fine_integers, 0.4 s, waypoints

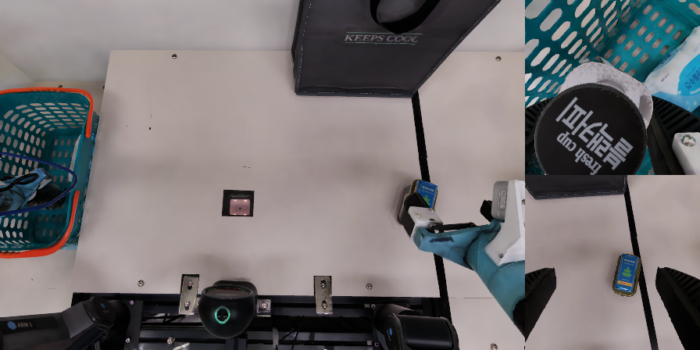R 198 -305 380, 66 -7 -75, -10 -100 1, 94. L 264 527 131, 31 28 -91, 67 -74 0, 68. Camera 111 -27 840, 28 1 -96, 1 -100 -1
19770,-30453,37961,28967,-1344,10999,9384,26403,52676,13095,-27326,-10467,-6038,6756

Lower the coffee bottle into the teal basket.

19772,-30449,37955,28976,-1345,11000,9440,26507,52700,10286,-27358,-10444,-6091,2780
